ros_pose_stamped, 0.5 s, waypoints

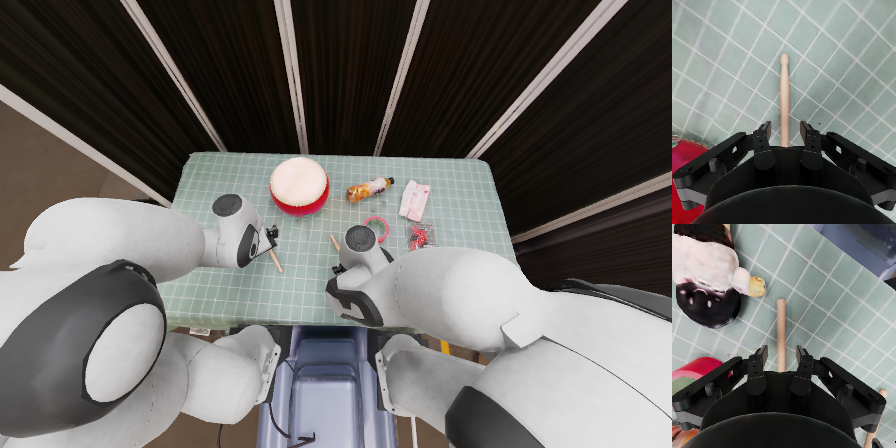R 284 -60 52, 0 0 -100, -52 86 1, 46. L 349 256 54, 0 0 -100, -56 83 0, 45. Camera 125 -9 863, 37 1 -93, 6 -100 1
right_pose: {position: {x: 0.2837, y: -0.0603, z: 0.0524}, orientation: {x: 0.268, y: -0.963, z: -0.003, w: 0.002}}
right_gripper: {position: 0.0457}
left_pose: {position: {x: 0.3491, y: 0.2557, z: 0.0539}, orientation: {x: -0.295, y: 0.955, z: 0.002, w: 0.000}}
left_gripper: {position: 0.0454}

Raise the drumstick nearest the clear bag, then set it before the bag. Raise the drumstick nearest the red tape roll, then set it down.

right_pose: {position: {x: 0.2864, y: -0.0601, z: 0.0249}, orientation: {x: 0.268, y: -0.964, z: -0.001, w: -0.001}}
right_gripper: {position: 0.0443}
left_pose: {position: {x: 0.3512, y: 0.2553, z: 0.0265}, orientation: {x: -0.296, y: 0.955, z: 0.000, w: 0.002}}
left_gripper: {position: 0.0441}
